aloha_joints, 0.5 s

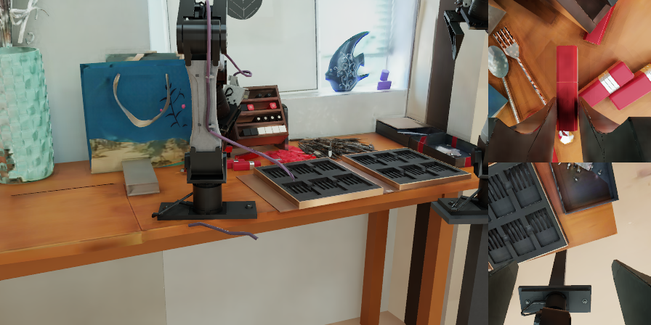R joints -12 85 110 -87 -6 -9, 273 -354 304, 48 0 -87, -2 -100 -1, 87. L joints -2 77 43 -21 12 28, 312 282 65, 55 -22 -80, -51 -85 -12, 19. Camera -1015 268 444, 95 -3 -31, -4 -100 0
[-0.029, 1.352, 0.756, -0.365, 0.212, 0.486, 0.21, -0.205, 1.476, 1.922, -1.518, -0.097, -0.159, 1.00]

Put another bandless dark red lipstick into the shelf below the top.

[-0.019, 1.365, 0.764, -0.339, 0.230, 0.508, 0.16, -0.205, 1.476, 1.922, -1.518, -0.097, -0.159, 1.00]
